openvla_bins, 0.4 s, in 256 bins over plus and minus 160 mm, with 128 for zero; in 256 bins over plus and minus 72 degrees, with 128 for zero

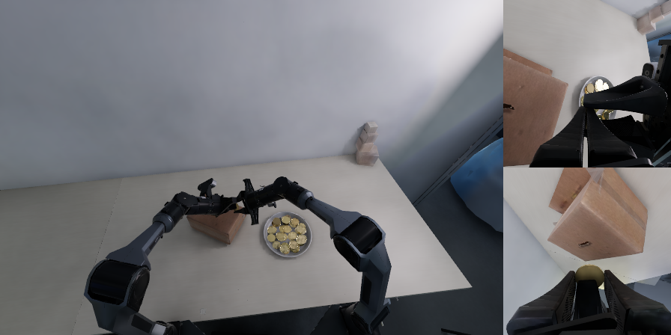R -53 145 832, -72 36 59, 18 92 -33, 33. L -71 142 829, 65 14 75, 74 -34 -58, 1. Camera 915, -3 -64 -77

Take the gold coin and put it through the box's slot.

128 129 129 127 128 128 119 127 126 128 128 128 128 0
